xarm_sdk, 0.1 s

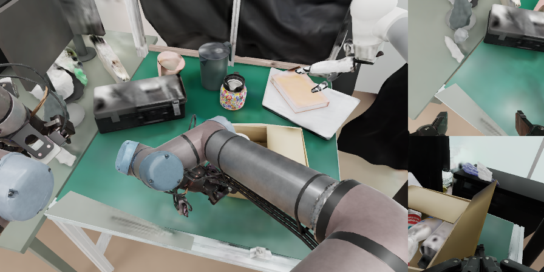R 394 -80 203, 4 -83 -56, -98 -15 15, 0. L 410 359 371, 35 5 -94, 37 -93 9, 87. Camera 0 -1 892, 65 0 -76, 0 -100 0
right.set_servo_cartesian([394.4, -80.5, 202.6, 165.2, -54.5, -68.9])
right.set_gripper_position(0)
left.set_servo_cartesian([410.4, 359.2, 370.7, 174.4, -19.9, 23.6])
left.set_gripper_position(849)

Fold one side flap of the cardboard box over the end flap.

right.set_servo_cartesian([417.4, -78.4, 209.4, 165.0, -54.6, -68.8])
right.set_gripper_position(4)
left.set_servo_cartesian([410.3, 359.4, 370.6, 174.4, -19.9, 23.7])
left.set_gripper_position(850)
